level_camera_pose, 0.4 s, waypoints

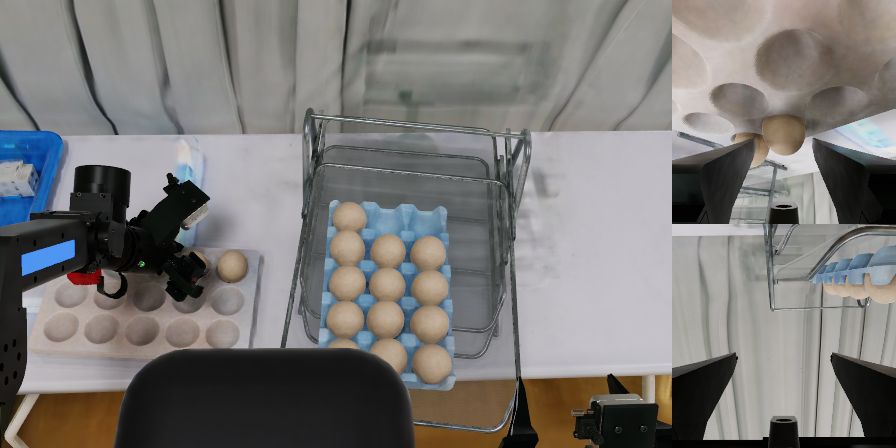R 235 613 264, -5 12 99, -100 -1 -5, 86. L -179 805 529, 42 80 42, -72 1 70, 54. Camera 856, 2 80 59, 100 -3 0
R559653316495512599400499495086 L455701382542580542428501570054

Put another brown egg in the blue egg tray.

L456703382542580542428501570054
